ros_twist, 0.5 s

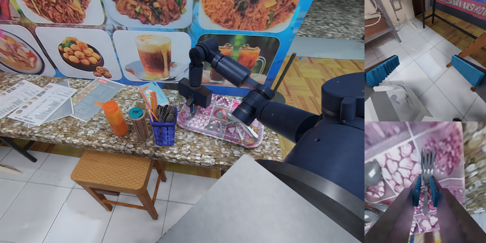R 550 -506 40, 0 0 -100, 99 12 0, 15. L 580 421 -158, 75 1 -66, -1 -100 -3, 91. Base. Head -42 50. Camera 133 -55 682, 48 -43 -76, -67 -74 -1

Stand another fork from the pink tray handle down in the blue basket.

right_twist: {linear: {x: -0.009, y: 0.069, z: 0.042}, angular: {x: 0.00, y: 0.00, z: 0.00}}
right_gripper: {position: 0.016}
left_twist: {linear: {x: 0.000, y: 0.000, z: 0.000}, angular: {x: 0.00, y: 0.00, z: 0.00}}
left_gripper: {position: 0.091}
cmd_vel: {linear: {x: 0.000, y: 0.000}, angular: {z: 0.000}}
head: {pan: 0.00, tilt: 0.00}
